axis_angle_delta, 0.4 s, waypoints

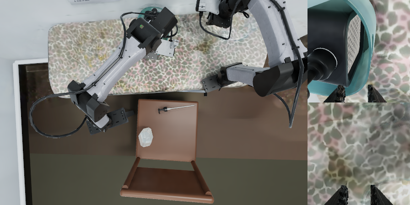R 236 -280 187, 18 25 -95, 87 -48 3, 21. L 232 -24 167, 26 0 -97, -85 48 -23, 20. Camera -6 0 849, 2 6 -100, -34 -94 -6

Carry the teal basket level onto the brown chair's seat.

right gripper: 2.0
left position: 0.6 0.9 -6.8; rotation: 0.84 0.53 0.13 9.7; gripper: 2.0
